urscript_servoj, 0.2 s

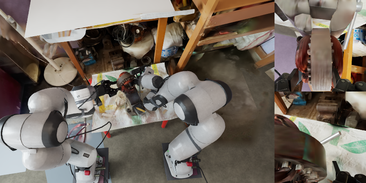R joints 26 0 -5 -155 -24 197 21, 498 -40 202, 57 35 -74, 44 -90 -8, 60. L joints -20 -13 13 -159 -107 127 -41, 438 76 240, 42 -84 -33, 88 47 -10, 61. Camera -181 -21 1212, 50 -3 -87, -8 -100 -1
servoj([0.4471, -0.0034, -0.0801, -2.7016, -0.4166, 3.4446, 0.3703]) # right
rq_move(83) # right
servoj([-0.3509, -0.2346, 0.2197, -2.7743, -1.8650, 2.2179, -0.7087]) # left
rq_move(79) # left

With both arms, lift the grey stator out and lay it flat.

servoj([0.4642, 0.0346, -0.0743, -2.6800, -0.3463, 3.4566, 0.3146]) # right
rq_move(82) # right
servoj([-0.3567, -0.1729, 0.2168, -2.7288, -1.8770, 2.2132, -0.6988]) # left
rq_move(77) # left
